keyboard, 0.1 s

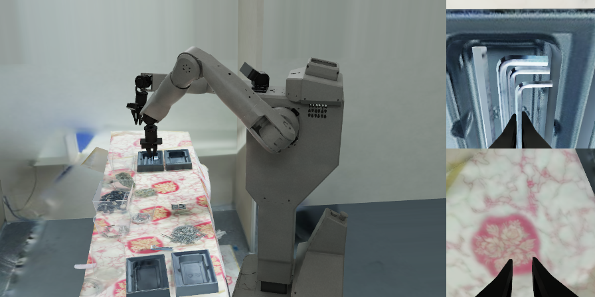R -433 739 2410, -15 97 -16, -93 -9 36, 18. L -333 838 2164, 0 100 5, 99 0 13, 5. Base. Head 22 56. Camera 866, 0 34 94, 100 0 0

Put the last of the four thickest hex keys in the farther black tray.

R> x1 L> a1 w1 z15
